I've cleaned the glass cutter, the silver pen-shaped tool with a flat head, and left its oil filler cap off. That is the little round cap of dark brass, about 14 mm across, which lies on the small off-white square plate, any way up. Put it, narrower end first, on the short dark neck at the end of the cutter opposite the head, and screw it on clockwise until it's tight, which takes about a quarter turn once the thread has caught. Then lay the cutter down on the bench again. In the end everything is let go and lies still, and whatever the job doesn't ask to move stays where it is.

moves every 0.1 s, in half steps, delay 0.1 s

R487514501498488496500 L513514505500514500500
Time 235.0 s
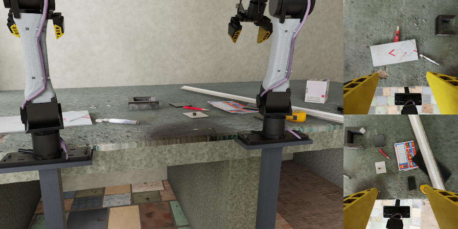C513 R567497510489590542597500526094 L394493471488587547597499525094

R475528503497474493500 L527528511502528499500
R451552508496450486488 L555554523504554498489
R433566512496432482488 L578564534509576496489
R424576516496420478485 L591568543514592496487
R422578521498416477491 L592568550518598496493
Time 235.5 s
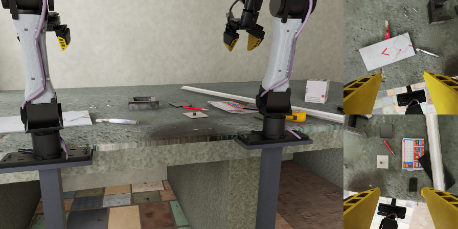C513 R557507509484593532585496552080 L403507472504590543600497497081

R423578523499414478487 L595566552520600495489
R424578522501412478491 L595568552522602494492
R423578521501412478487 L595572552519602493489
R423578519498410477491 L596576550518602491493
R424580518498410477487 L597576547518602491489
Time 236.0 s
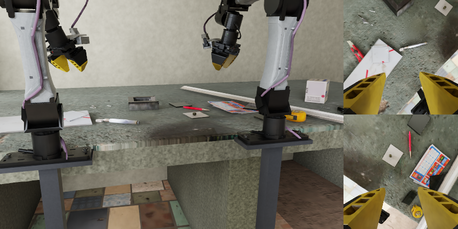C513 R543522511482597519550492586061 L418521479529588536584494446065

R426582517498410477491 L598576544519602489492
R427580514496410478487 L597576541516602488488
R426580513496410478491 L597578536516600486492
R431580513496410478488 L593578534516600486490
R433576516497410479492 L587572534519600484494
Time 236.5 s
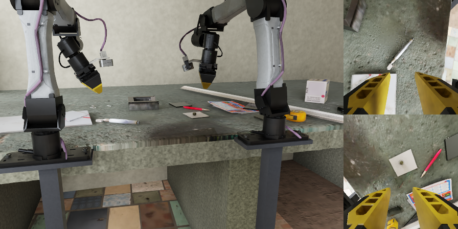C513 R527543514490599503490496599040 L438543486550586509531491405046

R456572514498418481500 L561566527517590485500
R476570511499426483500 L539564513515580484500
R495558504498440486500 L522552501511564486500
R503548501497450488500 L516540492507552486500
R504534494496466491500 L513518490503534488500
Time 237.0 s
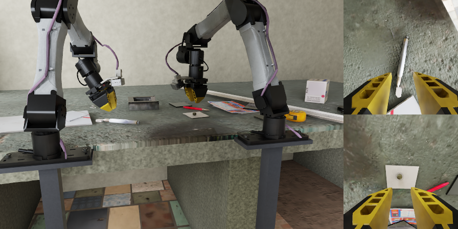C513 R521555517498600501450498587036 L444557491552585491485499401043

R506524489495478494500 L513502490499520489500
R505514487495486494500 L512494488498512490500
R505510487495492494500 L512494488496506491500
R504508485493494494500 L512494488494504492500
R506508484493494494500 L512494488492504493500
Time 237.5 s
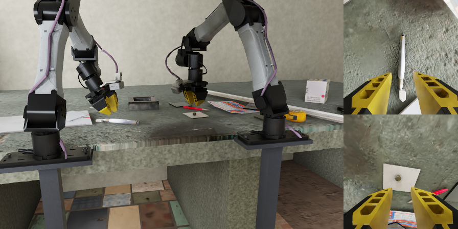C513 R521557518499600502444498583036 L444558491552584489477502403043

R507508486493496494500 L511494490492502493500
R507506486493498494500 L510496493495502494500
R506504489494500496500 L508500494496500495500
R505502491 L505500496
hold
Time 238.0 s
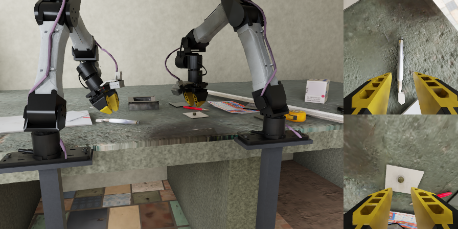C513 R522558516501600499442502582036 L446557490555582486476500403043

hold
hold
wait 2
R498510501 L512514501500502500495
R499518498 L522524501500504500495
R497518499 L522524501
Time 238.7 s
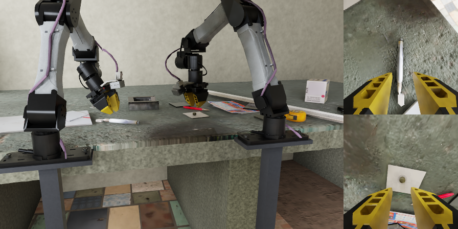C513 R522559515502600498442503582036 L447558490555582485475499403040

R495520503503500501494 L521528501
R491520509504500503494 L514528502502500499500
R493522508 L512530501500500500500
R493518508 L510524502
R493516508 L507520501500500500493
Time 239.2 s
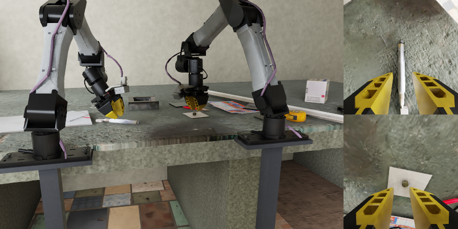C513 R523563514503600496442504582031 L451563490555582483471499404038

R491516509 L504520500501500502493
R493518508 L504522500500502500500
R492516506 L504520498
R492514506 L504520498
R493514508 L502518499
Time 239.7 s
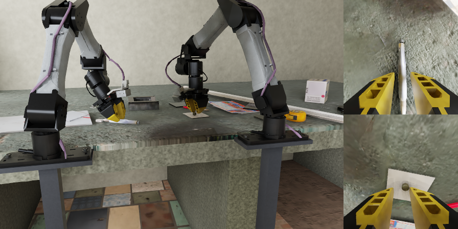C513 R523565514502600497442504582031 L452566490555582482470499405032

R494514507 L502514499
R494510505 L501512497
R494506507 L500510500
R493504508 L501508497
R493504508 L501508497
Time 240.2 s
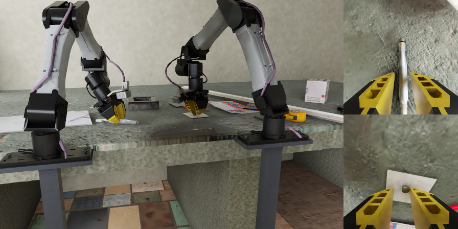C513 R523566514502600497442504582031 L452566490555582482470499405032

R494504507 L501506497
R494504505 L499506498
R495502504 L500502500
hold
hold
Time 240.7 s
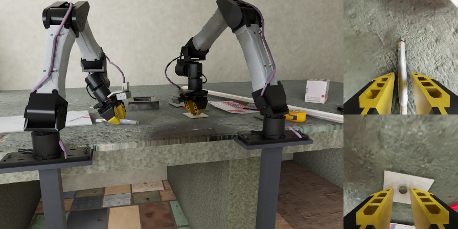C513 R522566515501600498442502582031 L452567490555582482470499405032

hold
hold
R499500498500500500469 L500500500500500500468
R499500498500500500469 L500500500500500500468
R501500497500500500487 L500500500500500500487
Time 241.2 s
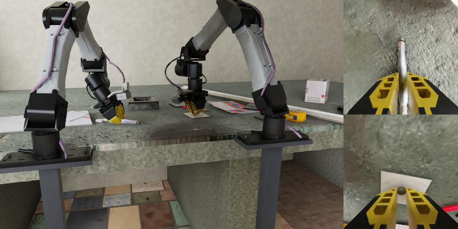C513 R522566515501600498442502581014 L452567490555582482470500405014

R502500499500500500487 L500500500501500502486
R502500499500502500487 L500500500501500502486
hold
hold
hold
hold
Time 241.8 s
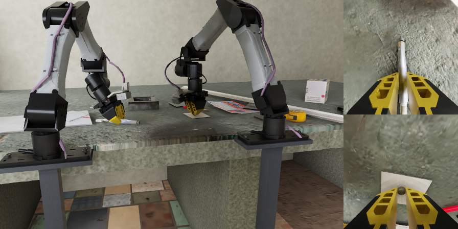C513 R522567515501600498442502582014 L452567490555582482470499405015

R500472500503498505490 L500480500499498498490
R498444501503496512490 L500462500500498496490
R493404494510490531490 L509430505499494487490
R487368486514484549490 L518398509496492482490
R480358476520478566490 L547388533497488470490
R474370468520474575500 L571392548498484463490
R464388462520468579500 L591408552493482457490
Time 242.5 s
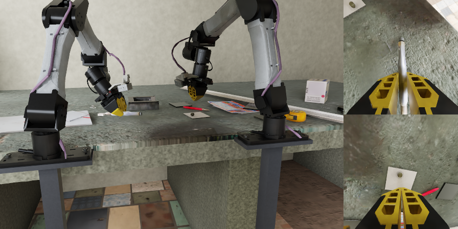C513 R521548512475597506440480578000 L456557494562577484474501403015

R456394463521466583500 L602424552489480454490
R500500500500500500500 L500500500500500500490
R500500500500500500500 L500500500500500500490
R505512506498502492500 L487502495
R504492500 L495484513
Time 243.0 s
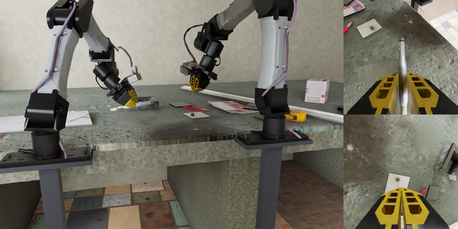C513 R520544507460592505440470574000 L465553495569570483476500403015

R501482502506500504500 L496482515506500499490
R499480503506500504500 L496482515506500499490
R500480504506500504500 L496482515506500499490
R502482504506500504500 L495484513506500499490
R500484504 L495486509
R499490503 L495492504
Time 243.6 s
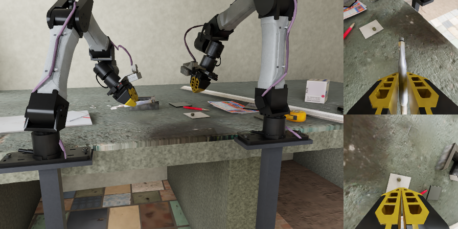C513 R520543507459591506440468574000 L465552496570570484476502403015

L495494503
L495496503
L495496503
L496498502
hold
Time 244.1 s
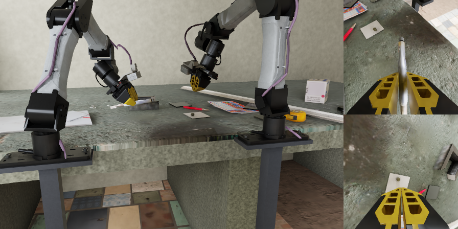C513 R520542507459591507441468574000 L465551497570570485476502403015

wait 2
R498512505498502490514
R498526510493504481509
R496552520488510461519
R498574528485514445511
R500580524485516441517
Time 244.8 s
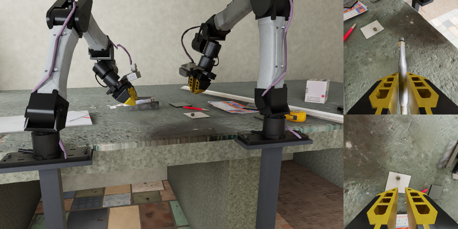C513 R519547511470595504438478576020 L465551497570570485476502403015

R509574520486518442510
R516554515490518451511
R517540512494516459506
R515524504497510470500
R514516498497506479500
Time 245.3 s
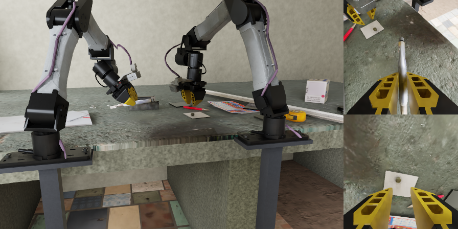C513 R518557514494600499440497580035 L465551497570570485476502403015

R512510497498504486500
R507508497498504490500
R505508497498502492500
R504510498498502492500
R503510496499502494500
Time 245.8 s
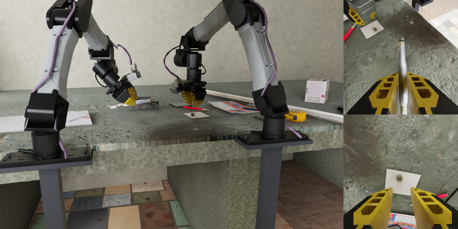C513 R520557514499600499442500581035 L465551497570570485476502403015

R501508497
hold
hold
hold
hold
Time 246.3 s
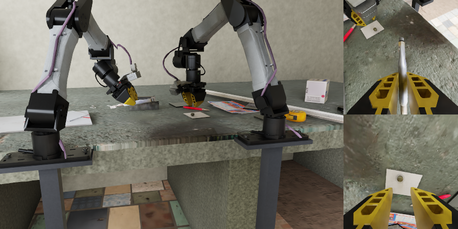C513 R520558514501600499443501582035 L465551497570570485476503403015

hold
R498512496
R496522495
R496530495497498499495
R496534495499498498495
R497530499
R496526500
R496522502
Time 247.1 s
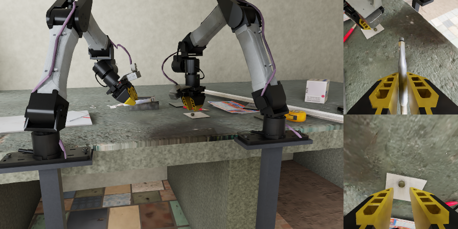C513 R519563513502600497442504581031 L465551497570570485476503403015

R497522504
R498520501
R497520504
R498516501
R498512501
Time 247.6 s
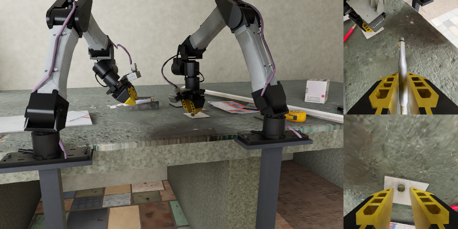C513 R519565513502600498442503581031 L465551497570570485476503403015

R500508500
R498506501
R498506501
R500506500
R500506500
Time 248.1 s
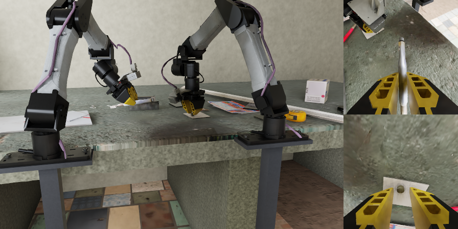C513 R519566513502600498442503581031 L465551497570570485476503403015

R500504500
hold
hold
hold
hold
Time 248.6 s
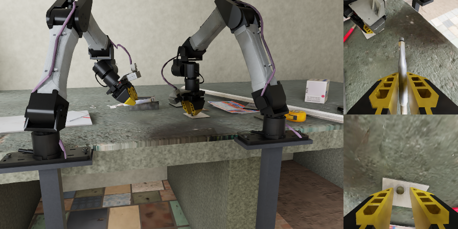C513 R519566513501600498442502581031 L465551497570570485476503403015

hold
R503504496498500501494
R503506496498500501494
R503506496
hold
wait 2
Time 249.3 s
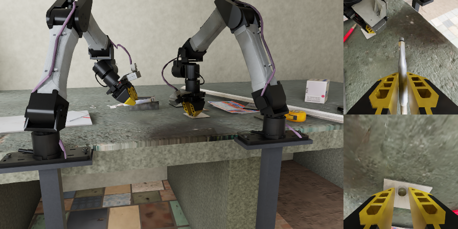C513 R519567512502600498442503581026 L465551497570570485476503403015

hold
R500496500500500500493
R500494500500500500493
R500494500500500500487
R500494500500500500488
R500496500500500500490
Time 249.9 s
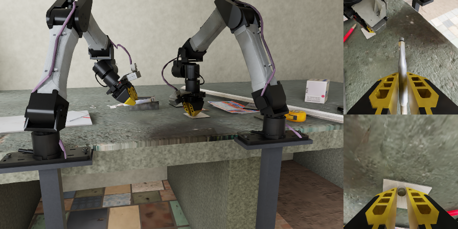C513 R519567513502600498442503581015 L465551497570570485476503403015

R500496500500500500491
R500496500500500500494
R500496500500500500494
R500496500
R500496500
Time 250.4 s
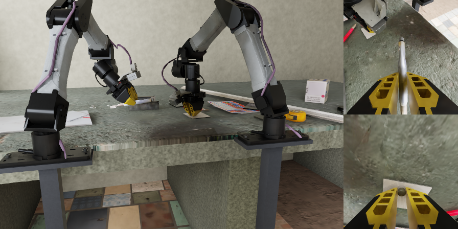C513 R519567512502600498442503581014 L465551497570570485476503403015

R498496501
R498496501
R499496503
R497496504
R497496504
R497496504
hold
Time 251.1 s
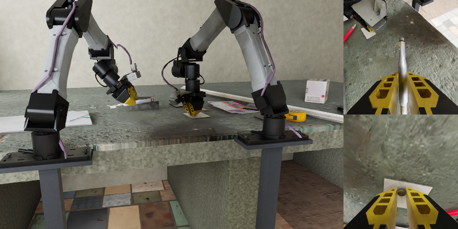C513 R519567512502600498442503581014 L465551497570570485476503403015

hold
hold
R498498501501500502514
R500498500501500502507
hold
hold
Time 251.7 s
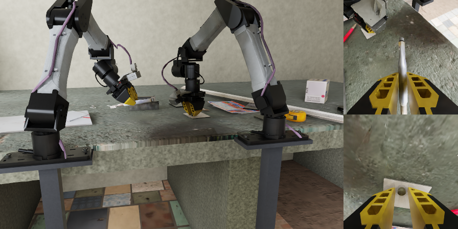C513 R519567513502600498442503581022 L465551497570570485476503403015

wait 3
R500496500
R500494500
R498494501
R497496499
R499496498
hold
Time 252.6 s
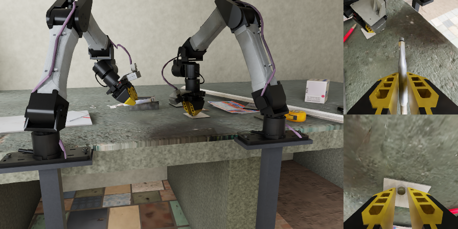C513 R519567513502600498442502581022 L465551497570570485476503403015

R500498500500500500493
R499498498500500500493
R499498498498500501488
R500498500498500501490
R500500500500500500491
R499500498500500500495
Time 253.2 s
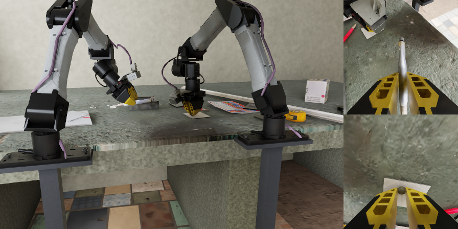C513 R519566513501600498442502581014 L465551497570570485476503403015

R499498498500500500495
R500498500500500500494
hold
hold
hold
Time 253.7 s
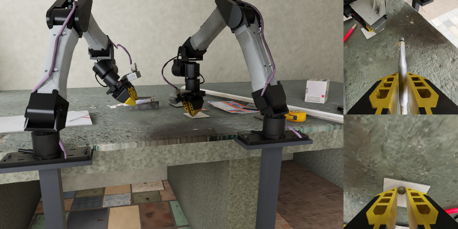C513 R519566513501600498442502581014 L465551497570570485476503403015

R500474500500498504490 L500486500499498498490
R500446500502496510490 L500474500
R496408495507490530490 L503448501497498495490
R489382492512484545490 L504426503498496492490
R485384483517478560490 L519426511498492486490
R483402468516474567490 L531438514494490478490
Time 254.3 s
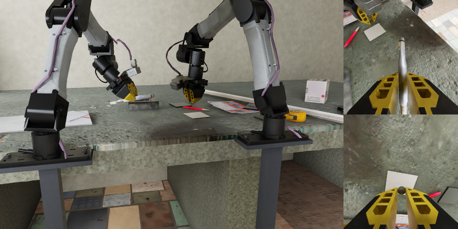C513 R518551512485599504440488579014 L465546498570570486476504403015

R476422463516468572490 L551464524488486470490
R466422470519466577490 L569484534486486465490
R458414478523466582490 L580500544486484460490
R454404477525466586490 L589512549485484458490
R448422483523468577490 L583510540487486462490
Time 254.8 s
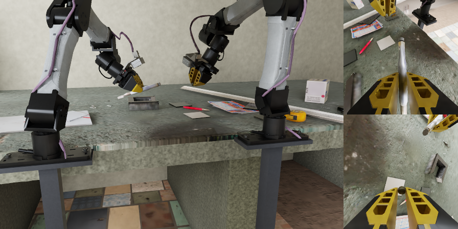C513 R518534504444582509443454569014 L472540502580559490485504401015

R439442489522470569490 L574504529486488467490
R434476500517476554490 L560498518487492473490
R434498509516482543490 L548494513490494478490
R450498515512488530490 L532498507492498484490
R463498515509492520490 L521502503494498487490
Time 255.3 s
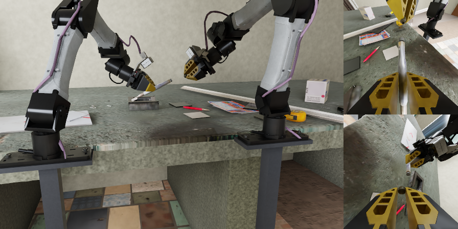C513 R510528501418557506456430556014 L483539507588547494493500400015

R476496516506496513490 L516502501495500489490
R483500510502498510490 L513504500496502491490
R487506506501498506490 L513500500498502492490
R488508503 L513500499498504492490
R491508504 L511502499498502492490
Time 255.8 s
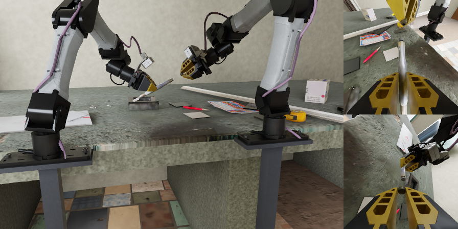C513 R507526503415552507459426554014 L484539507589545494494500400015

R493506503 L508506498
R496504502 L504510500
L502512499
L499512498
L499510498
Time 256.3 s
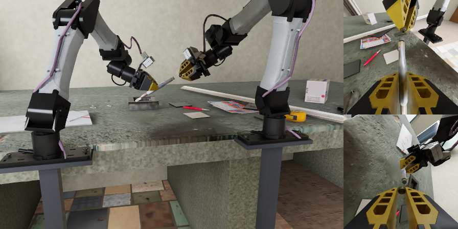C513 R506527503415551507459426553014 L485539507591542493493500400015

L499506498
hold
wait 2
R495502503500500500505
R491504504
R490504507
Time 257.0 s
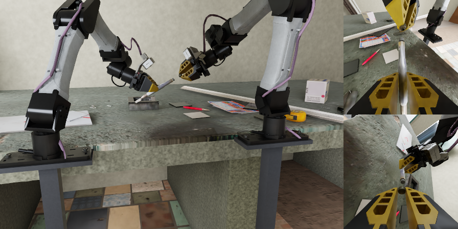C513 R506527503414551506459426553014 L485539507590542493493499400015

R489504510
R487504510
R489502510
R490502511
R493502512
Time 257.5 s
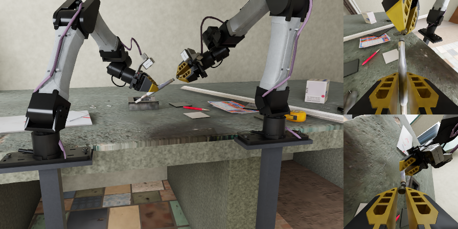C513 R504528503414551505459426554014 L485539507590542493493499400015

R494502511
R498502510
R501500511
R501502511
R501502511
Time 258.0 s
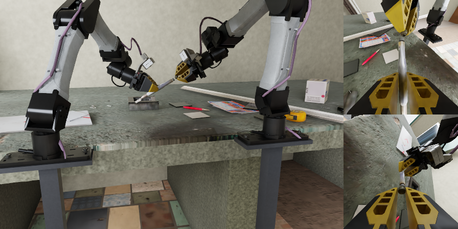C513 R503529503414551504459426554014 L485539507590542493493499400015

R502502510
R502502508
R500500504
hold
hold
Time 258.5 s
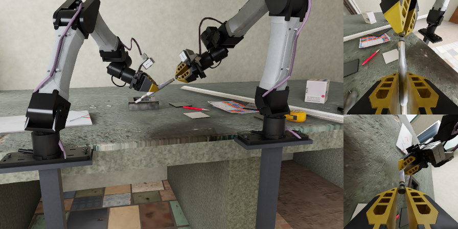C513 R503529504415552507459426554014 L485539507590542493493499400015

hold
hold
R498498501 L498498501499502503490
R498500501
R495502503
R492504502 L500496504
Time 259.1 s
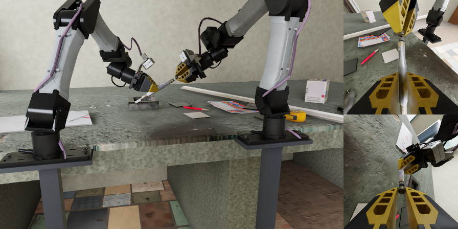C513 R503529505415552507459426554014 L485540506590543492493496400015

R490504502 L500496504
R490504502 L500496504
R490506502
R490506502
R492506502
